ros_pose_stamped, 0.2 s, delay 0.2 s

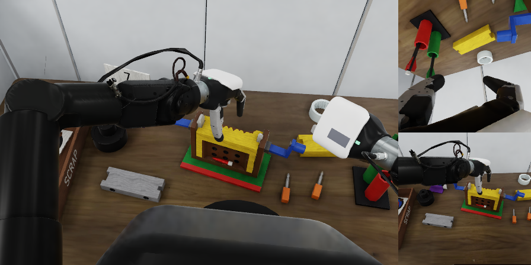R 437 -247 235, 52 -34 -78, 55 84 1, 55, tips -5 102 187, -5 177 181, -14 122 115, -33 124 111, -52 128 109. L 526 -31 169, -19 -27 -94, 84 -54 -2, 74, tips 9 94 185, 8 185 179, 17 123 114, 36 124 110, 55 128 108. Camera -3 21 815, 61 2 -79, 4 -100 0
right_pose: {position: {x: 0.4369, y: -0.2475, z: 0.2349}, orientation: {x: 0.272, y: 0.904, z: -0.090, w: 0.316}}
right_gripper: {position: 0.0555}
right_thumb: {thumb_x: -0.0055, thumb_y: 0.1021, thumb_z: 0.1865}
right_index: {index_x: -0.0047, index_y: 0.1767, index_z: 0.1811}
right_middle: {middle_x: -0.0141, middle_y: 0.1221, middle_z: 0.1147}
right_ring: {ring_x: -0.0333, ring_y: 0.1241, ring_z: 0.1113}
right_little: {little_x: -0.0521, little_y: 0.1277, little_z: 0.1090}
left_pose: {position: {x: 0.5257, y: -0.0305, z: 0.1687}, orientation: {x: 0.864, y: 0.473, z: -0.152, w: 0.074}}
left_gripper: {position: 0.0736}
left_thumb: {thumb_x: 0.0093, thumb_y: 0.0937, thumb_z: 0.1851}
left_index: {index_x: 0.0077, index_y: 0.1855, index_z: 0.1790}
left_middle: {middle_x: 0.0171, middle_y: 0.1235, middle_z: 0.1142}
left_ring: {ring_x: 0.0356, ring_y: 0.1239, ring_z: 0.1101}
left_little: {little_x: 0.0549, little_y: 0.1277, little_z: 0.1078}

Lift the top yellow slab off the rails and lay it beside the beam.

right_pose: {position: {x: 0.4369, y: -0.2477, z: 0.2349}, orientation: {x: 0.273, y: 0.904, z: -0.090, w: 0.317}}
right_gripper: {position: 0.0616}
right_thumb: {thumb_x: -0.0055, thumb_y: 0.1026, thumb_z: 0.1865}
right_index: {index_x: -0.0047, index_y: 0.1764, index_z: 0.1810}
right_middle: {middle_x: -0.0141, middle_y: 0.1221, middle_z: 0.1145}
right_ring: {ring_x: -0.0333, ring_y: 0.1241, ring_z: 0.1112}
left_pose: {position: {x: 0.5246, y: -0.0383, z: 0.1693}, orientation: {x: 0.876, y: 0.470, z: -0.094, w: 0.049}}
left_gripper: {position: 0.0805}
left_thumb: {thumb_x: 0.0093, thumb_y: 0.0939, thumb_z: 0.1851}
